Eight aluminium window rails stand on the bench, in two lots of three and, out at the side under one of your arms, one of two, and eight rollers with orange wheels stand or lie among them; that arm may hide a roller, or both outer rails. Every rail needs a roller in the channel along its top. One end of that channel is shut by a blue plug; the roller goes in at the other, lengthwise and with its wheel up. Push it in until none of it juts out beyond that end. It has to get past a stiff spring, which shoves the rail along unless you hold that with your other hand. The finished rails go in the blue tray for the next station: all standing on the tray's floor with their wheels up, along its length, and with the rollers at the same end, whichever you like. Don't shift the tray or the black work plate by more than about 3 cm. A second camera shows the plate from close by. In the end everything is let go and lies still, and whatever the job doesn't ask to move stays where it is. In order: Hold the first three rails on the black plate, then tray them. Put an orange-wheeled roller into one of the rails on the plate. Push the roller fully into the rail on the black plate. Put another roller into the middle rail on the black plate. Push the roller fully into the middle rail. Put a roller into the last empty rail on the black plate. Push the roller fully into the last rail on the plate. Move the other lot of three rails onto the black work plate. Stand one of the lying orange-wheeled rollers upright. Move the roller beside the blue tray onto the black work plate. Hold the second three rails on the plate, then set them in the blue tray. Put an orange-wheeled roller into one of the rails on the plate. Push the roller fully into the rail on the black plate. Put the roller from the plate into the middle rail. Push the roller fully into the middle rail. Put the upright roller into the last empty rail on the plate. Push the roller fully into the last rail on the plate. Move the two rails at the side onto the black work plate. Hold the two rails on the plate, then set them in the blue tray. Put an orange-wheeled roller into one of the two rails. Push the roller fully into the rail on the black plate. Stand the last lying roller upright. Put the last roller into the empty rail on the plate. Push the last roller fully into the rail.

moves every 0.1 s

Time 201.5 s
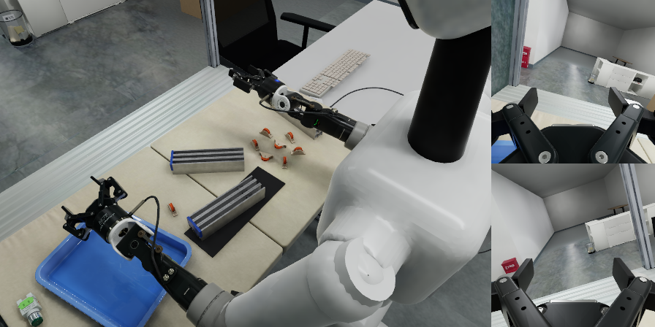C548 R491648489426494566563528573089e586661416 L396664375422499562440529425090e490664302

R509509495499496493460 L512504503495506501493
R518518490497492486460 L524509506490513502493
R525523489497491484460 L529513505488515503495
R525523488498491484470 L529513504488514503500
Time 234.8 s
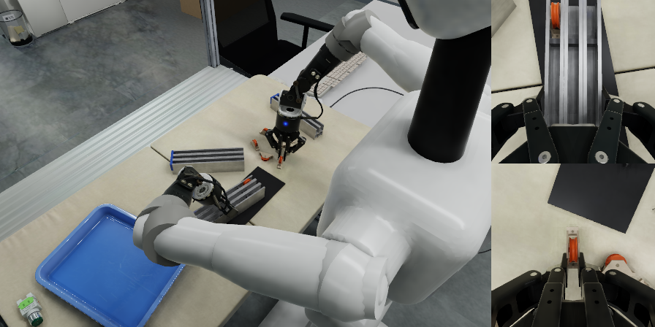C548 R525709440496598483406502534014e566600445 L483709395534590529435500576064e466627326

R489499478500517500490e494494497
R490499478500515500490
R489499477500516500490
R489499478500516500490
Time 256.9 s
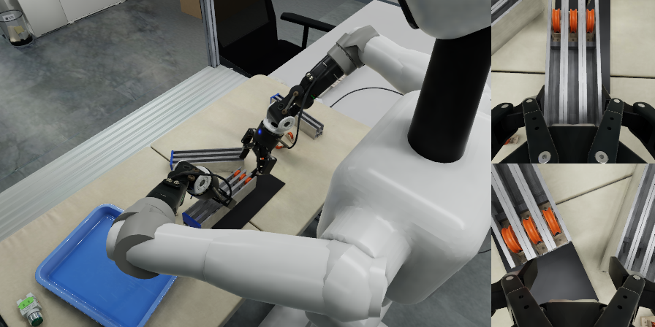C548 R494701426459590484456496590083e570611445 L479696392527589536420499561065e460618316

R473500519496510510500 L478494484500486500490
R478500516497509507500 L480497484499489500490
R477500512497508507500 L479499484500488500490
R471499515496509510500 L476500483500485500490
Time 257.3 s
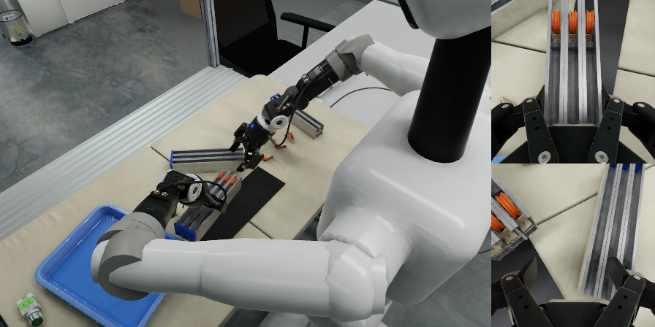C548 R483700433445582486470495595083e569615444 L472695386520589540411500545064e457617308

R477500513496508508500 L479501484499488500490
R478500513496508507500 L480501484500488500490
R472499515496509509500 L477500482500486500490
R477500512497508507500 L479501483499488500490
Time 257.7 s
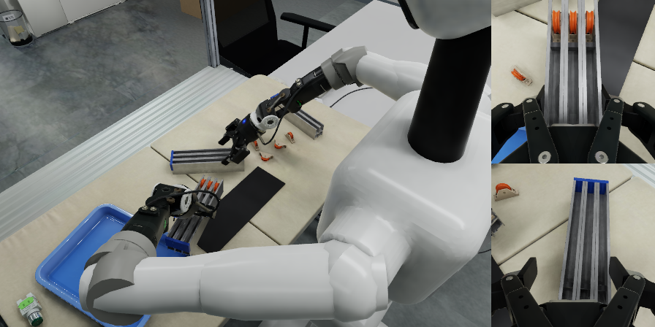C548 R474699440435575489481497598083e566620441 L465695380513589543404500529064e456617300

R480501510497507507500 L478501483500487500490
R477501512496508508500 L474501480500484500490
R486502507497505505500 L480502484499489501490
R495502500 L481501484499489500490e501505482
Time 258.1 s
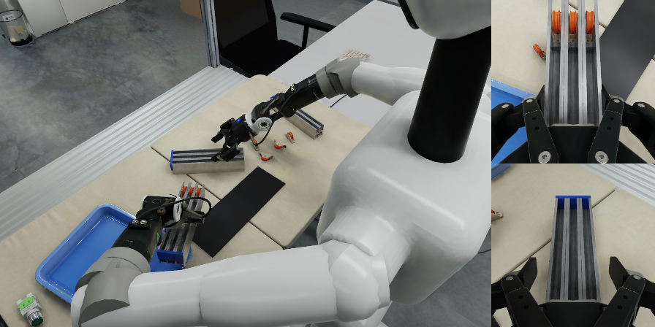C548 R467699444427568493490500600083e562625437 L456694374504590544400500510064e455616292

L476500481500484500490e502506478
L481503483500488500490
L483502484499489500490
L475500481500484500490
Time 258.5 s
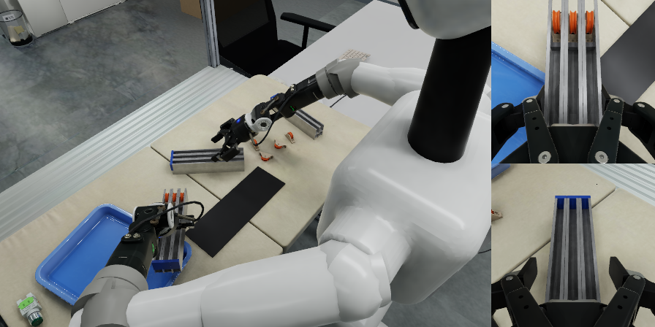C548 R466699444427568493490500600083e562626437 L448695368495589544401500490064e456618286

L480501484500489500490
L482501484500489500490
L475500481500484500490
L480501484499489501490
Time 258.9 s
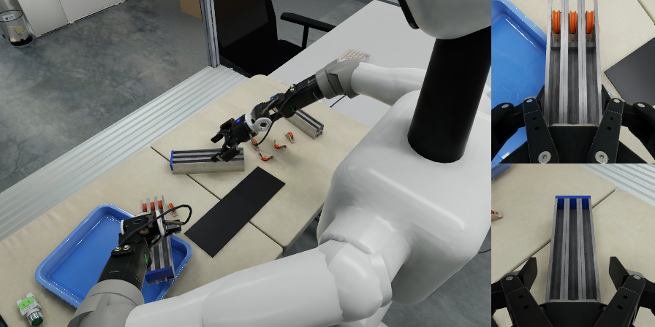C548 R466699444427568493490500600083e562626437 L440694362488589543404500473064e457617282

L481501484499489500490
L474500481500484500490
L479501484500489501490
L481501484500489500490
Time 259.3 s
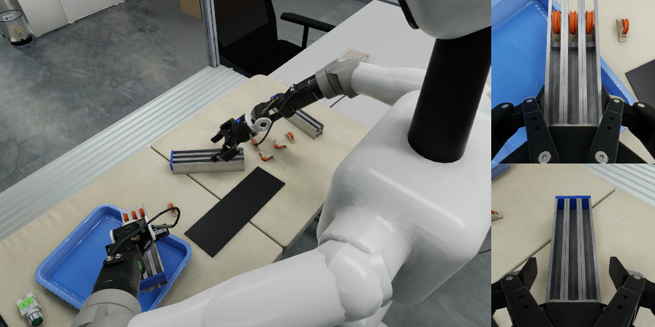C548 R466699444427568493490500600083e562626437 L432695356480590540410500456064e457617278

L475501480500484500490
L479501484499489501490
L482501484499489500490
L475500480500484500490
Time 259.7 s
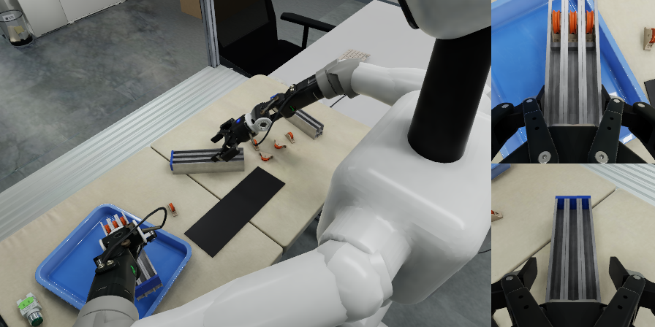C548 R466699444427568493490500600083e562626437 L424695349473590535421500439064e458617276

L480500484500489501490
L481501484499489501490
L476501481500485500490
L480500485500489501490e503506496
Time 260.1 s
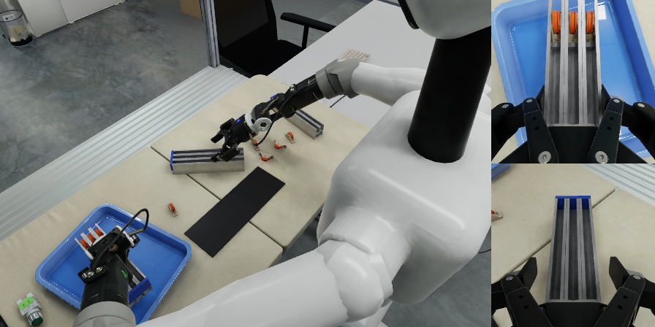C548 R466699444427568493490500600083e562626437 L415695343467589530433500426064e458618275

L484500487499491500490e502507497
L484502485499490500490
L484502485499490500490
L488502489500492500490
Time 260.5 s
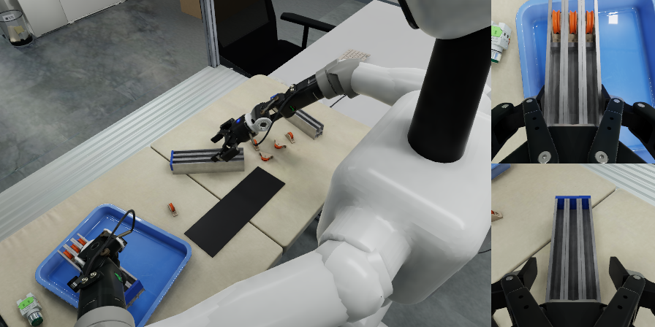C548 R466699444427568493490500600083e562626437 L409695339463590525444500417064e459619275

L490503492500493500490
L492504493500494500490
L493504495500495501490
L494504495499496501490
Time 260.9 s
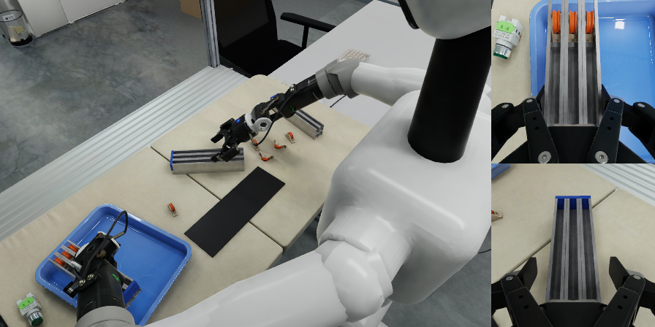C548 R466699444427568493490500600083e562626437 L406696337461589522451500413064e459621275

L495504495499496500490
L494504494500496500490
L495504495500496500490
L497502496
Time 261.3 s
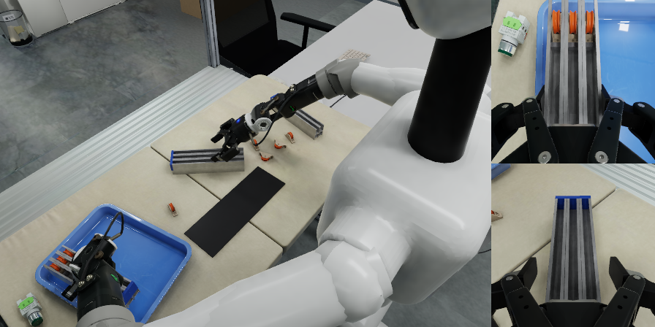C548 R466699444427568493490500600083e562626437 L405697335460590520455500410064e459621276

L499501498
L499500498
L499500498
L498500498
L498500498
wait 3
R496507499 L500509500
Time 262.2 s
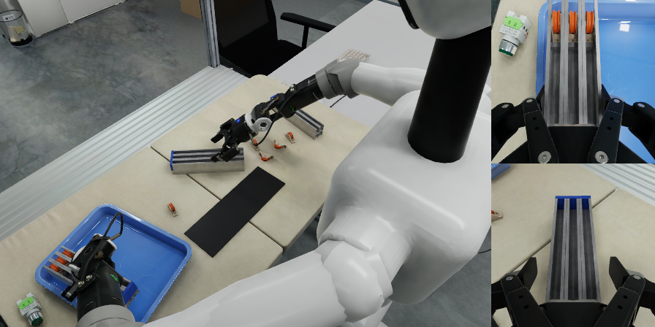C548 R466699444427568493491500600083e562626436 L404698335460590520456500410064e459622277

R493514499 L501518501
R492520497 L503524501499501500490
R493522497 L502525500
R496518497 L502521499
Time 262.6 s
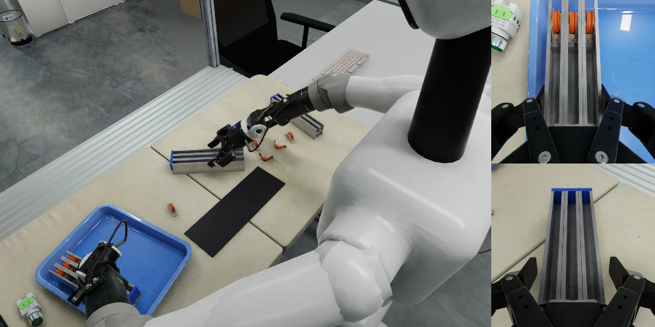C548 R463706444427568493491501600083e557632429 L404706336460589520455500410065e460626280

R499513497 L502516499
R500507499501500499460 L502510499
R500503499501500499460 L502505499
R500501500501500500460 L501502499
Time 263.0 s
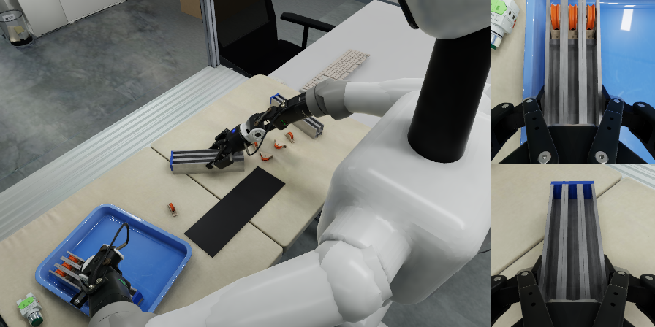C548 R463709444427568493491500600064e555634426 L404709336460589520455499410065e460628281

R501501500500499500460 L501502499
R501501500500499500460 L502502498
R501501500501500499460 L502502498
R503490493501497499490 L501502499
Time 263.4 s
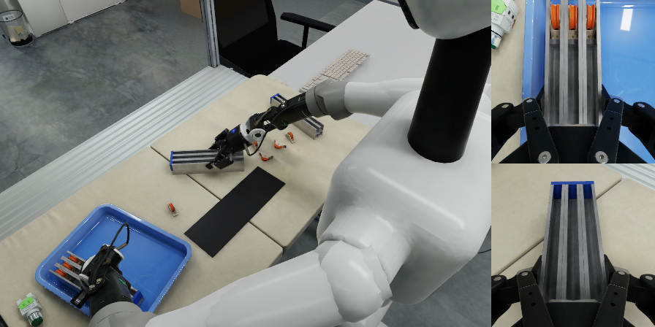C548 R463708443427568492490500599064e555634427 L404709336460589520455500411064e460628281

R506479486500493500490 L501501498
R507480479500491501490 L501501498
R508489475501490501490 L501501498
R510495467500488501490 L501502498
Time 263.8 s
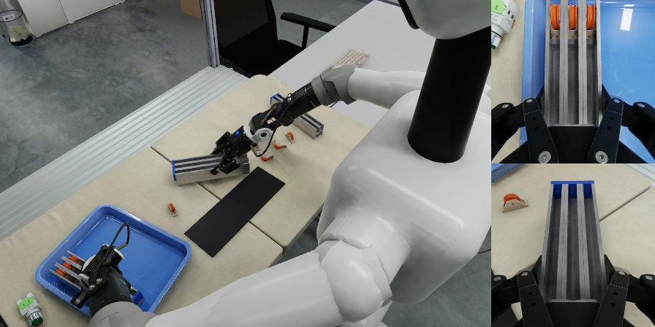C548 R467704431430569482476501597064e560628434 L405709336460589520455500411064e460628281

R505495482501493501490 L501502498
R505495483501494501490 L501501498
R508495474501491501490 L501501498
R510496466500489501490 L501502498
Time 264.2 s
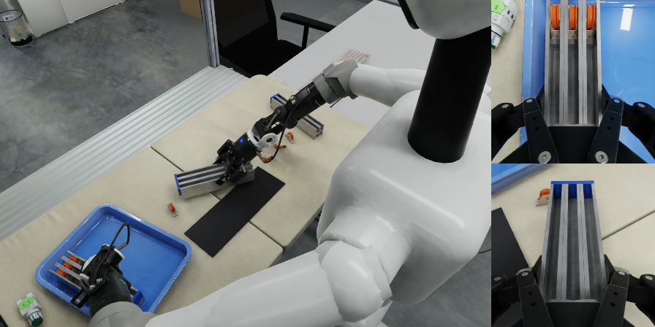C548 R471704420432569474464500593064e562627436 L405709336460589520455500411064e460628281

R505495481500493501490e505501503 L500502498
R505495481500493501490e505502502 L500501498
R508496473500491501490 L501501498
R510497465499489500490 L501501498
